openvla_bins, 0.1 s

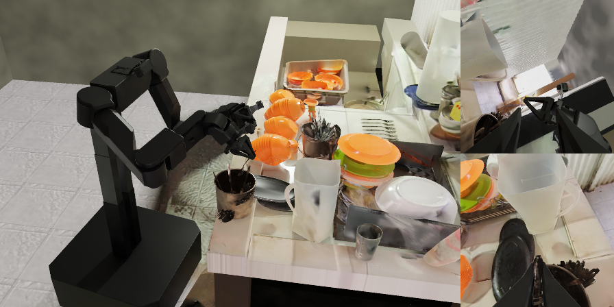R 77 8 1631, 73 64 25, -35 66 -67, 8. L 85 -124 1782, 42 28 -86, -41 -79 -46, 39. Camera 1189, 0 -83 -56

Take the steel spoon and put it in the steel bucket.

128 124 127 142 131 124 0 127 129 130 126 133 118 102
